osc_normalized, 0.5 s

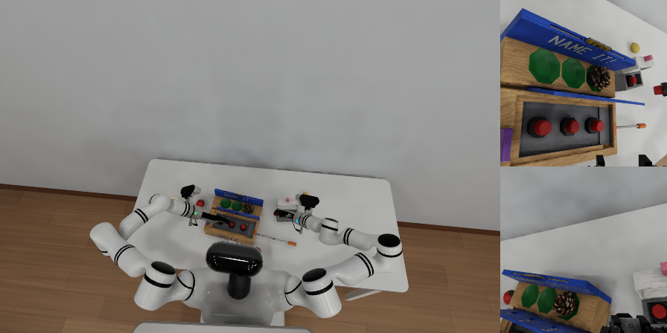R 377 -168 179, 49 44 -75, 7 -88 -47, 22. L 311 98 190, 5 -69 -72, -15 -72 68, 42. Camera -112 -28 1396, 51 1 -86, 4 -100 1

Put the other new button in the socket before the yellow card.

[-0.187, 0.309, 0.168, 0.531, 0.026, -0.034, 0.64, -0.138, -0.077, 0.197, -0.545, 0.077, 0.051, -0.40]
